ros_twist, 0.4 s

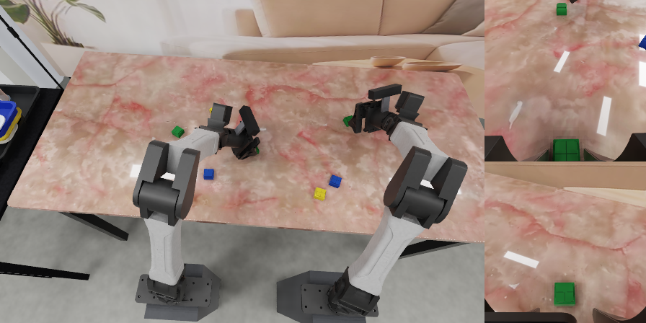R 564 -347 51, 78 27 -57, 33 -94 1, 65. L 449 29 21, 30 -76 -57, -93 -37 0, 43. Camera -2 45 787, 46 2 -89, 5 -100 1

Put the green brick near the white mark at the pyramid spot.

right_twist: {linear: {x: 0.000, y: 0.000, z: 0.000}, angular: {x: 0.00, y: 0.00, z: 0.00}}
right_gripper: {position: 0.065}
left_twist: {linear: {x: 0.001, y: 0.000, z: -0.001}, angular: {x: -0.01, y: 0.01, z: 0.00}}
left_gripper: {position: 0.026}
